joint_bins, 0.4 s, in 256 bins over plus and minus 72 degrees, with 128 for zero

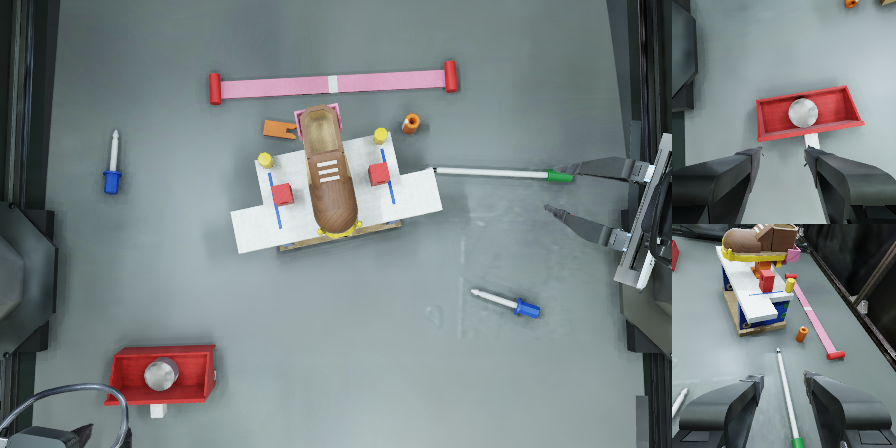R joints -33 -57 78 40 14 -58, 101 -247 140, 31 79 -53, 95 -24 21, 34. L joints -51 1 24 17 85 -139, -168 252 124, 45 -2 -89, -12 -99 -4, 32. Camera 24 -4 714, 7 0 -100, 0 -100 -1

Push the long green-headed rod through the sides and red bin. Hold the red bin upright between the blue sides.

106 151 106 91 171 133 141 133 151 114 133 127 115 133
